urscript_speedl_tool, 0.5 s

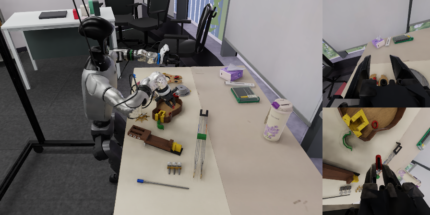R 52 635 888, 41 90 13, 77 -42 49, 13. L 96 590 1299, 97 14 21, 17 29 -94, 44. Camera 768, 0 59 81, 100 0 0

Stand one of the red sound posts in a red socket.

speedl(in_tool([0.085, 0.023, 0.057, 0.21, -0.22, -0.62]), a=5) # right
rq_move(255) # right
speedl(in_tool([0.000, 0.000, 0.000, 0.00, 0.00, 0.00]), a=5) # left
rq_move(115) # left
